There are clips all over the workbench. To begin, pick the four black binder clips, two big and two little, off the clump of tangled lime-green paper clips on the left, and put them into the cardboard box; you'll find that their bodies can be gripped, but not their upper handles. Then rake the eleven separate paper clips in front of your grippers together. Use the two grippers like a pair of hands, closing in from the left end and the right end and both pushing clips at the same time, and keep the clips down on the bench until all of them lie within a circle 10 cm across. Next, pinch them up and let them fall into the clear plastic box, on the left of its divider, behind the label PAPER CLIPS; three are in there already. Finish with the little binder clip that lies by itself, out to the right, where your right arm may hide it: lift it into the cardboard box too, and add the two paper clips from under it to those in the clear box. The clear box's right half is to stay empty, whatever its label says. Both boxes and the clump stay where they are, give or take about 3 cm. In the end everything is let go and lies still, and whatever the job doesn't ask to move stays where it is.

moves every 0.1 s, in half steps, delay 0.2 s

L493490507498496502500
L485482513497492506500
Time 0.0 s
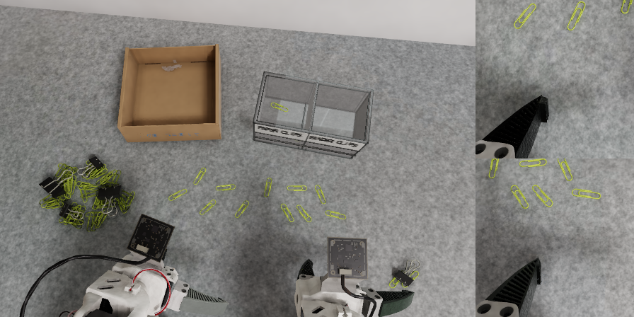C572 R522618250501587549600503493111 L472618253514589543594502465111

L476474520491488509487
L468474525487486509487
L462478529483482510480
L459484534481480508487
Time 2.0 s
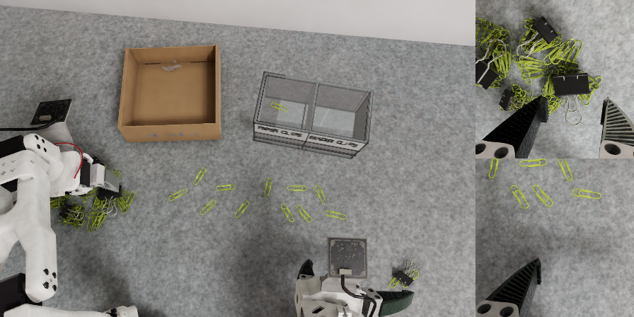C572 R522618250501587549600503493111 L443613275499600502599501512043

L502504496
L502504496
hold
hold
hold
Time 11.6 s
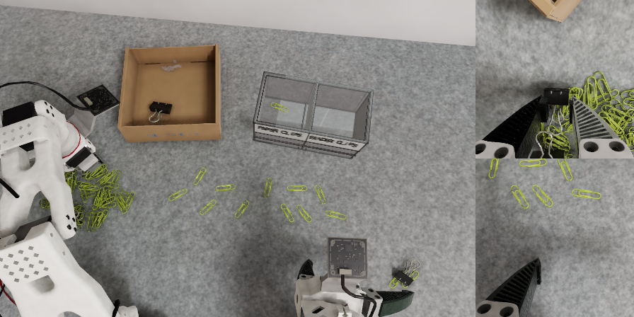C572 R522618250501587549600503493111 L438620287499600502572502430018

L501460508510498503490
L523464506506494501490
L543458508506490499490
L569466512504486498490
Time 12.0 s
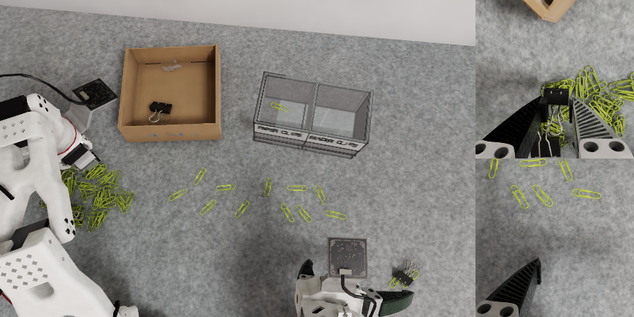C572 R522618250501587549600503493111 L440614287498600504572504431018

L582474517506480497490
L588478520512480497490
L584478523516480497490
L571484532524484494490
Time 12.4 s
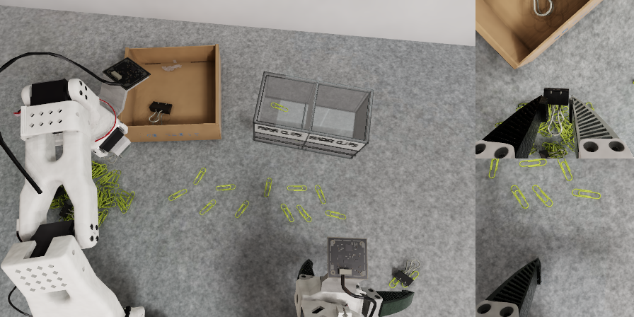C572 R522618250501587549600503493111 L455609289499600505581504441018

L560488543532488493490
L540492563543492492490
L525494582553496491490
L511510573544498494490
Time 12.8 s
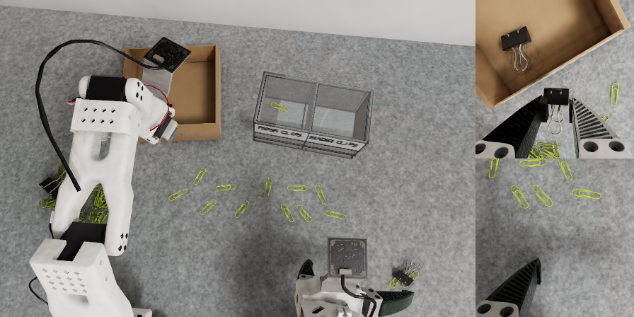C572 R522618250501587549600503493111 L469607297502597524587510451018

L507528558532500497490
L504540542520500498490
L502552528510500499490
L502552518
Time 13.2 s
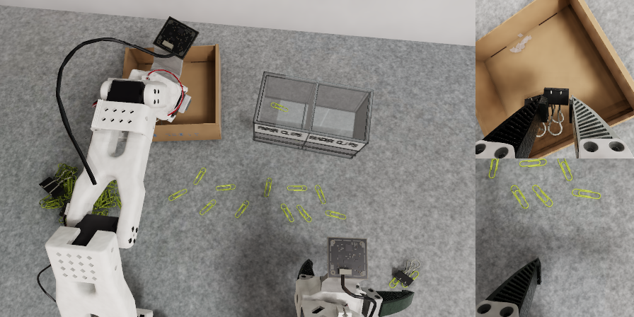C572 R522618250501587549600503493111 L472608310505587550588519457018

L499538514508500499490
L499518510508500499514
L498506502500500500510
L498502500500500500507
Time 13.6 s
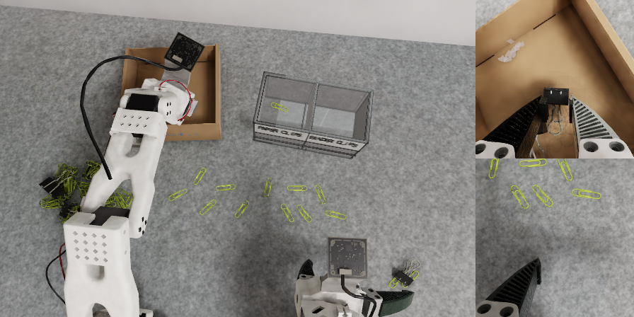C572 R522618250501587549600503493111 L472618314506583555588522458019

hold
L498496502
L498498502
hold
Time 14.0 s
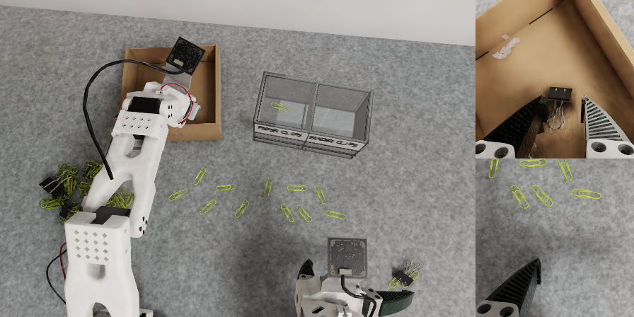C572 R522618250501587549600503493111 L472620314506584554588521458027

hold
L498498502
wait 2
L497480494500500500508
L497462486498500500508
L488442475498492498496
L477440462494486497494
L462460451487468489504
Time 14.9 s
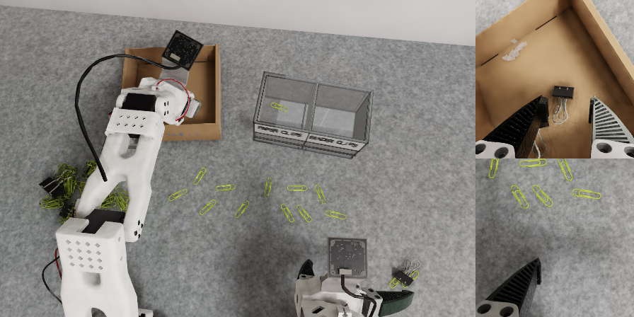C572 R522618250501587549600503493111 L472616314506583555588522458034

L445486447480450484507
L443502443476444482496
L445504445476442482494
L445504445476440482504
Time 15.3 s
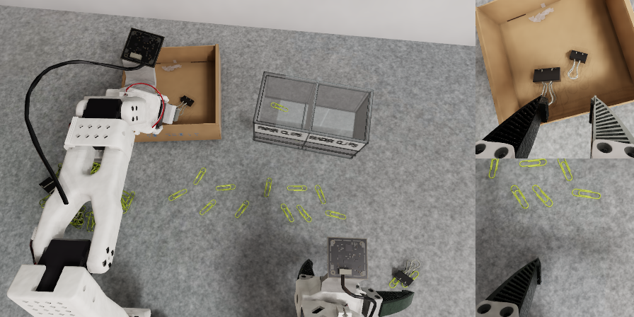C572 R522618250501587549600503493111 L465607303501588548598510480033

L443502447478440484507
L445502447481440486496
L445504445479440486494
L445504445479440488500
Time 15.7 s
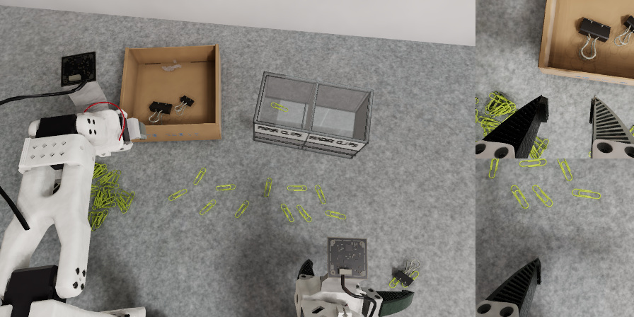C572 R522618250501587549600503493111 L453608293495594533597497523034

L447502446481440488500
L447502448481438488500
L445502451483438487500
L447502450483438489500
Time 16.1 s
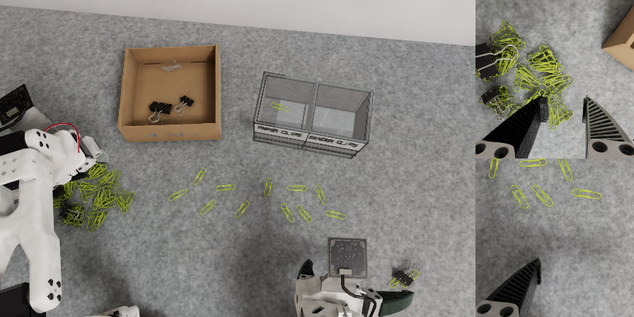C572 R522618250501587549600503493111 L442608282493598517578495563029

L449502448481440488500
L461510463487454491500
L472522476491468495500
L489524487496486496500
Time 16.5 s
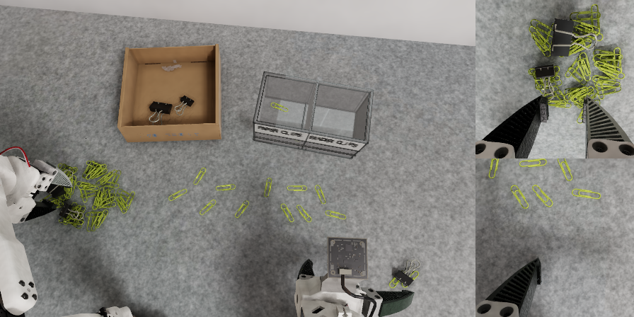C572 R522618250501587549600503493111 L432609272498600503545499589029

L495524492498494498500
L502516496
L502508496
L502504496
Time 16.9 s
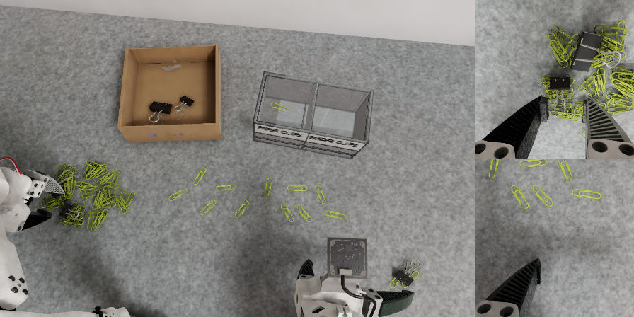C572 R522618250501587549600503493111 L429612270498600501536499593029

L502504496
L502504496
L502504496
hold
hold
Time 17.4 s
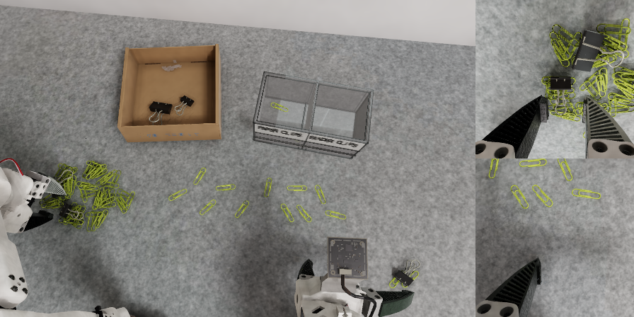C572 R522618250501587549600503493111 L429613270499600501535500594029

hold
L500508500
L502516500
L504524500
L504530500
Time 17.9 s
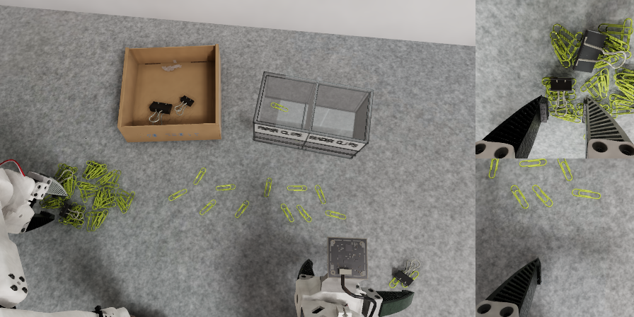C572 R522618250501587549600503493111 L429614270499600500535500594029

L504526500
L504520500
L502510502500502500482
L502504500500502500482
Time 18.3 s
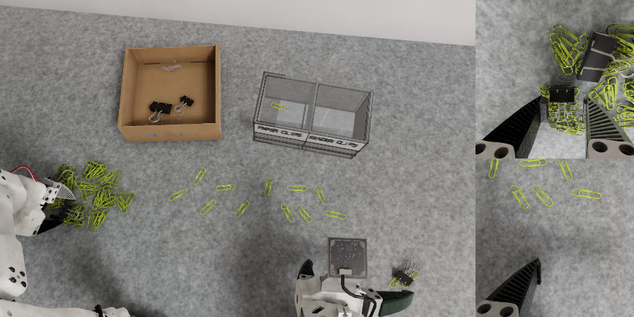C572 R522618250501587549600503493111 L429619269499600500534500594029

L502500502500502500487
L502498502500502500493
L502500502500502500493
L500500502500502500493
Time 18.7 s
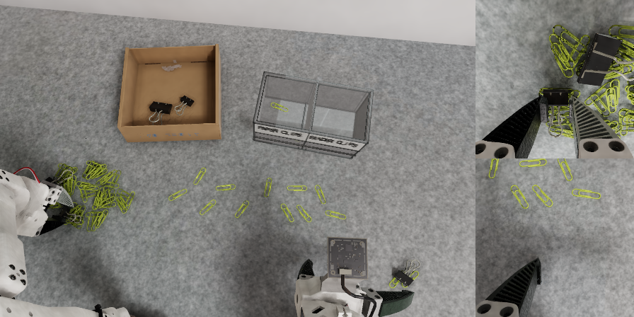C572 R522618250501587549600503493111 L429620269499600500534500594018

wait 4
L500480502502502500490
L501460506502502502490
L503456510
L503460512507502505490
L532462523504524504490
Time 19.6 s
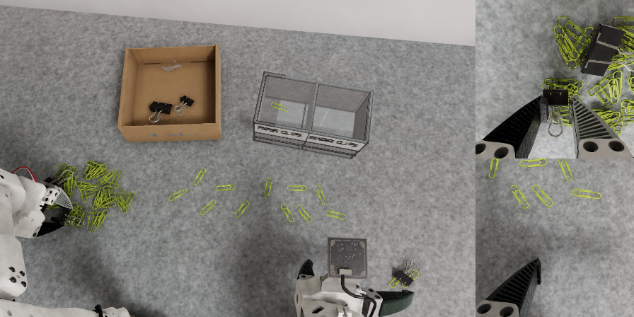C572 R522618250501587549600503493111 L430617268501600497535502594018

L560458539504542502490
L585468553504558502490
L599480555502568500490
L605484557502570500490
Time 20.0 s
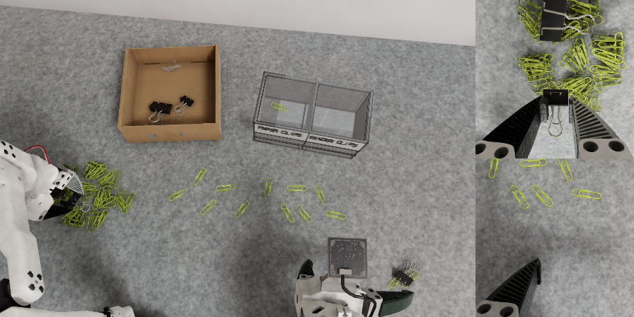C572 R522618250501587549600503493111 L439611274501600498552501585018

L599484555502568500490
L587484552510560499490
L577486547516550501490
L565486550528540500490
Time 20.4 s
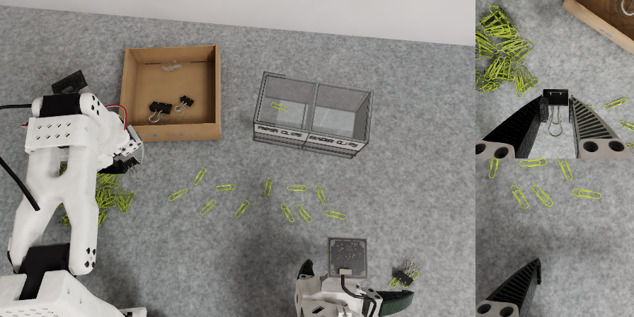C572 R522618250501587549600503493111 L460608285500600499586500551018

L559488559540536496490
L547490572552524495490
L537492581556516493490
L524504570546506494490
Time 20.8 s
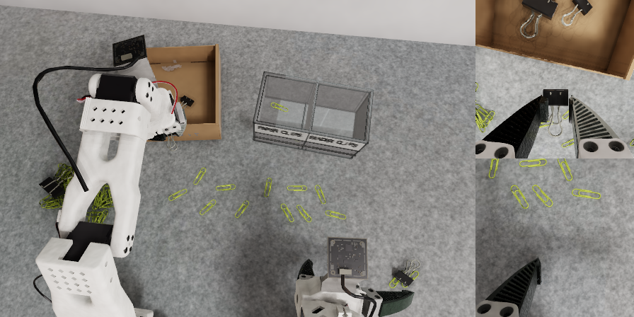C572 R522618250501587549600503493111 L472606297503598520596492525018

L517520557534502495490
L509540529514500497490
L505560506496500500490
L502554498492502503490
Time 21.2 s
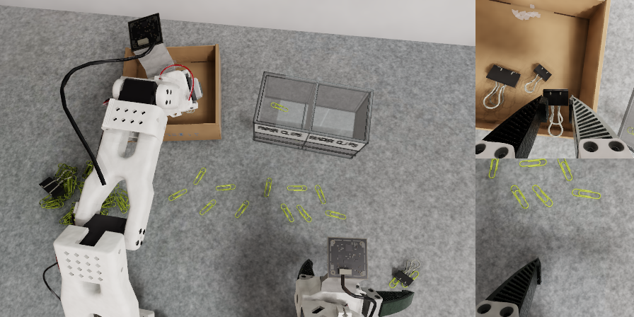C572 R522618250501587549600503493111 L477608310508587548597482517018

L502542500494502503490
L502518502498500500514
L502502504502500500510
L503490506506500499507
